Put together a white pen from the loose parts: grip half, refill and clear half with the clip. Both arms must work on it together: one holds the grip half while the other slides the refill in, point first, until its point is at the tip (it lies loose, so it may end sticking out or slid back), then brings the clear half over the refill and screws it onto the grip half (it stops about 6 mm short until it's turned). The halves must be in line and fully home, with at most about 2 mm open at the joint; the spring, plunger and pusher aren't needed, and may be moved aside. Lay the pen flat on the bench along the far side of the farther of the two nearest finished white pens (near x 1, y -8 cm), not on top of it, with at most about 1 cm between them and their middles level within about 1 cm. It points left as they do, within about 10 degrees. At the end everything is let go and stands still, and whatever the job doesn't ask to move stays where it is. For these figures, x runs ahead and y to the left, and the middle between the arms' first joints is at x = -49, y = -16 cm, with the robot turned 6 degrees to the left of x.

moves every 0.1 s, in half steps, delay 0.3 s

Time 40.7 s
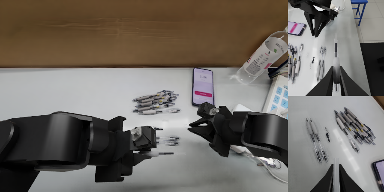C561 R537607285443575534540489591009e619571214 L507589264575566502502500400011e428562205

R513480479540496496500
R509484474538494496500
R508488472538494496500
R509486476538494496500
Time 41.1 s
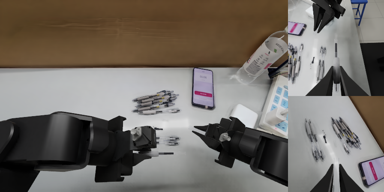C561 R539602282443563553537462585009e624574206 L507589264575566502502500400011e428562205

R509488474536494496500
R509490474536494496500
R507490474536494496500
R509492474536494496500
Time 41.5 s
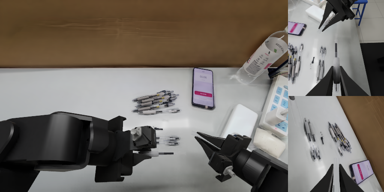C561 R539601279443549565534442574009e628576199 L507589264575566502502500400011e428562205

R509492474536494496500
R511496477536496494500
R509496476534496494500
R511500477534494496500
